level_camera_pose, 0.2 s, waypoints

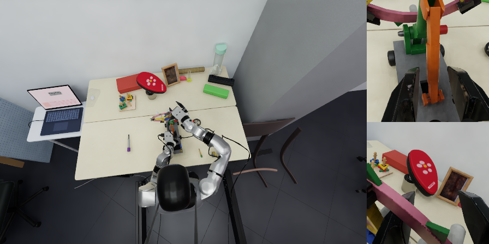R -65 729 393, -58 12 81, 73 -36 58, 47. L -84 917 302, 9 42 90, 99 -11 -4, 30. Camera 994, -2 93 38, 100 2 0
R484682348442512581573464558047 L479729326509542590599489496030

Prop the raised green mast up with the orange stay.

R484682348442512581573464558046 L479728326508541591599489496030
